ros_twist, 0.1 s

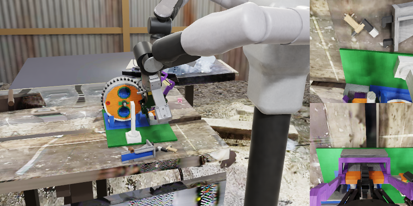R 417 -59 96, 10 1 -99, -14 99 0, 15. L 420 39 76, -9 -51 -85, 97 14 -18, 46. Camera 489 1137 531, -6 -93 -36, -100 6 0

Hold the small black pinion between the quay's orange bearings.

right_twist: {linear: {x: 0.000, y: 0.000, z: 0.000}, angular: {x: 0.00, y: 0.00, z: 0.00}}
right_gripper: {position: 0.000}
left_twist: {linear: {x: -0.002, y: -0.019, z: -0.001}, angular: {x: 0.00, y: 0.00, z: 0.00}}
left_gripper: {position: 0.000}
